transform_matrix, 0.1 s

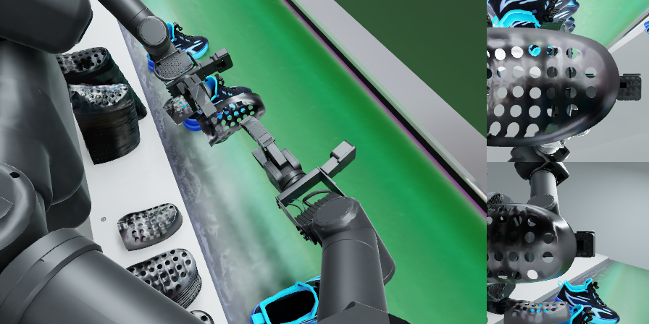R 349 18 249, -16 99 -5, 26 -1 -97, 108. L 302 59 240, 11 -99 2, -26 -1 97, 87. Camera 153 -413 793, 23 54 -81, 92 -40 0
right matrix: 0.952 0.257 -0.163 0.349 0.171 -0.007 0.985 0.018 0.252 -0.966 -0.051 0.249; gripper: 0.108
left matrix: 0.960 -0.256 0.114 0.302 0.116 -0.006 -0.993 0.059 0.255 0.967 0.024 0.240; gripper: 0.087

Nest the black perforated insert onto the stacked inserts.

right matrix: 0.952 0.257 -0.166 0.342 0.173 -0.003 0.985 0.045 0.253 -0.966 -0.048 0.250
left matrix: 0.960 -0.257 0.114 0.302 0.116 -0.004 -0.993 0.059 0.255 0.967 0.026 0.240; gripper: 0.060
